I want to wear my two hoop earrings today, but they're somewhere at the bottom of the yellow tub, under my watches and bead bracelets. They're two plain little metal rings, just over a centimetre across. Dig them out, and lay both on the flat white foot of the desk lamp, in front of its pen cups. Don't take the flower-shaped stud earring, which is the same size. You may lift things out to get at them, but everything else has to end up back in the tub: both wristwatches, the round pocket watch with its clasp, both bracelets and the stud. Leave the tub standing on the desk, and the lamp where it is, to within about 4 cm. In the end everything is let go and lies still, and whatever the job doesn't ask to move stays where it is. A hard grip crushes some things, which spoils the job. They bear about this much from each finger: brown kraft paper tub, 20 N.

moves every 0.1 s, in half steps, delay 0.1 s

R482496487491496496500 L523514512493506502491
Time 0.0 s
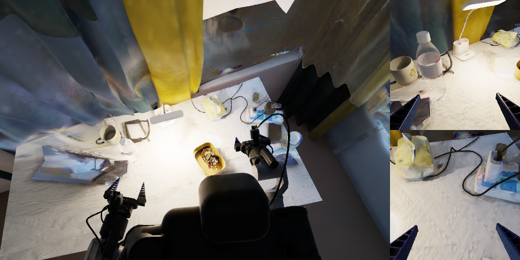C569 R565809360482559579598501521104e584773243 L434779298516529594598501483104e427716180

R465490474479492492500 L547528527484512505491
R458480479480490493500e527498547 L553524529484512505495
R460478480482490491500e540494554 L553524529485512504490
R459484475478488489500 L556530532484514505491
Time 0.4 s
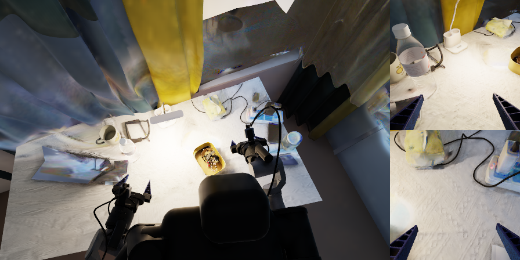C569 R559808355482571569597500526104e586773249 L442784303521540589597503476093e422718185

R458482479483488492500 L553524529486514505495
R461484479482490491500e516488562 L553524529485512504491
R459488472477490491500e520484574 L556530532481512506491
R464488478483488490500 L555522530485512504495
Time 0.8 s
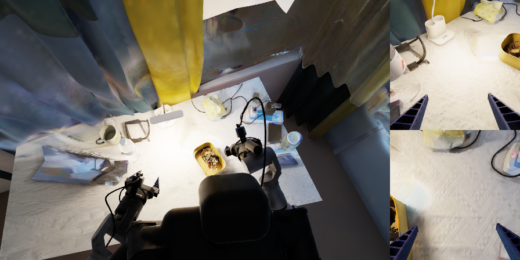C569 R551806349482582555594498533104e588771261 L453791309526552581595503467080e413724197

R459494472482488491490 L553522529485514504490
R451498461477490491490e488482563 L556530532484514505491
R452498464479490492494e495478564 L550526530486512505495
R459502465483490490477 L547524527486512505491
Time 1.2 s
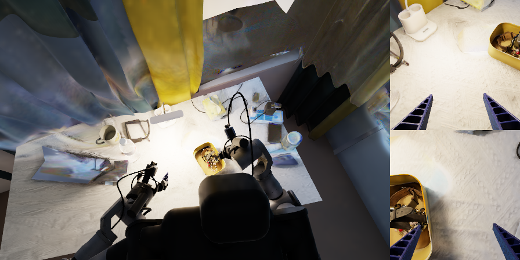C569 R542805341484590540592498540095e587768274 L464796315531562572591502459069e406732214

R452508457482490491477 L546526529485512506491
R451510456482490491488e524448582 L546524529485512506495
R473506475489492492500e515458561 L533516519490508503500
R477504481490492493478 L513504510
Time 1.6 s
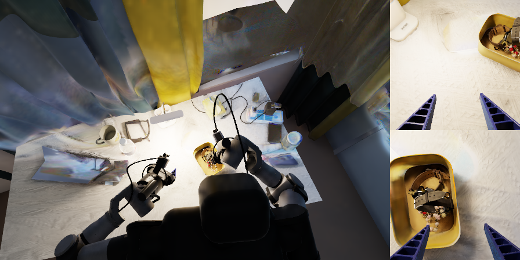C569 R533806333487596527589499546072e589761286 L472801320534570562588500452061e405740229

R478506476489496494478
R475506477491496496488
R483506482494496495500
R485504486495496496500e498478526
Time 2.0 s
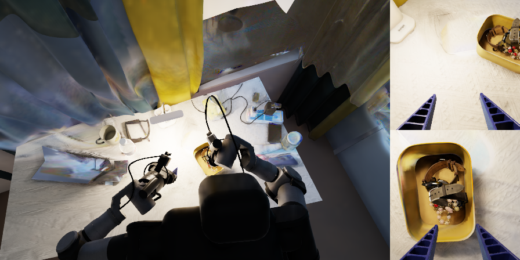C569 R528808328490598519587499549051e587758292 L473802321535571562587500451061e405741232

R488504489495498496500e503476527
R494502495497498498500
R494502495
R492502494497498498500e503478522
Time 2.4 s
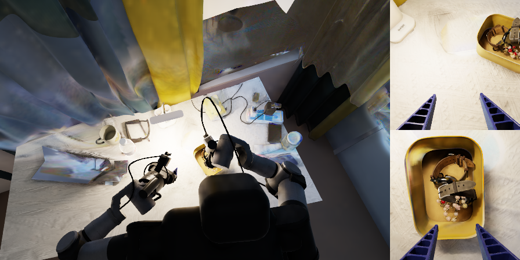C569 R526808325491598516587500550051e586754296 L473802321534571562587500451061e405741232

R490502493e504470528
R498500499500498497500
R496502495
Re502484514
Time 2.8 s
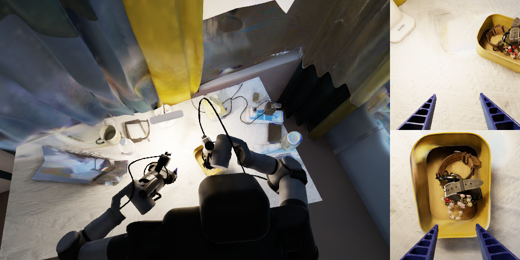C569 R524809324492599514586500551051e587751299 L473802321534571562587500451061e405741232

Re505484514
R504500505
hold
hold
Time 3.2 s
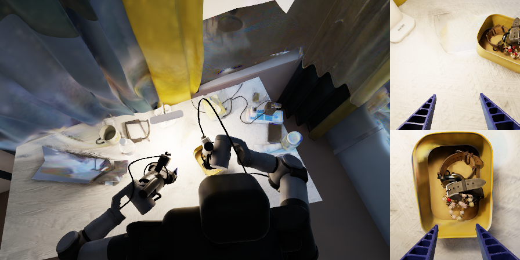C569 R524809324492599514586500551051e586749301 L473802321534571562587500451061e405741232

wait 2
R497498525497506490490
R490498547496510482490
R483498560497512478480
R488500556497512478484e429440542
R491500548497512480492e438438536
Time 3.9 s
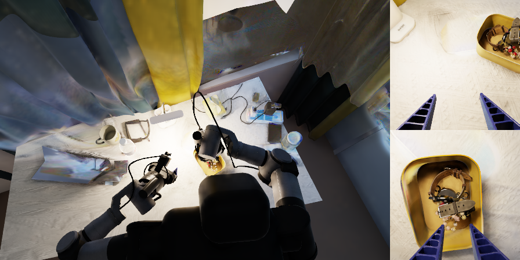C569 R521809333505599511589491545031e575744306 L473802321534571562587500451061e405741232

R499498539498508486500
R496510522499504492492
R498520516499504494492
R496520512499502494500e477474508
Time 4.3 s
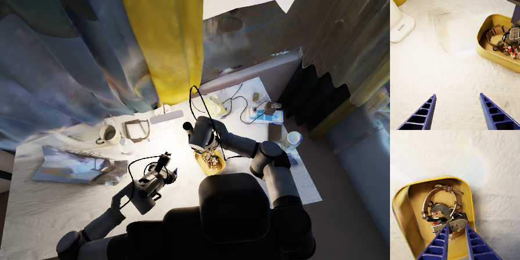C569 R520810340514599509590483541022e566736310 L473802321534571562587500451061e405741232

R499514512499502494500e482470511
R504510515
R501512508500502497500
R498512506500502497500
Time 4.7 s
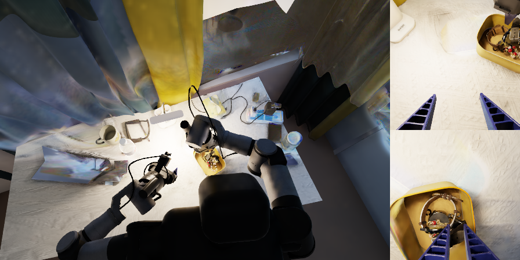C569 R520813342517598509590481539020e562733311 L473802321534571562587500451061e405741232

R497510508500502497500e478484503
R498508506e482480504
R501502508
hold
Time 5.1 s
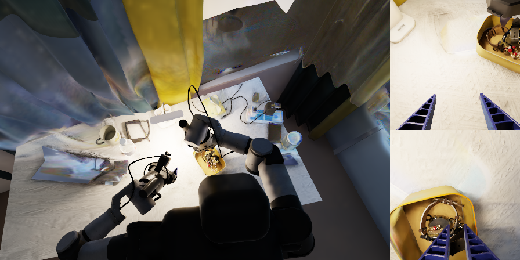C569 R520815343519598508590480538020e559731311 L473802321534571562587500451061e405741232

hold
hold
hold
R498506499
R500512500
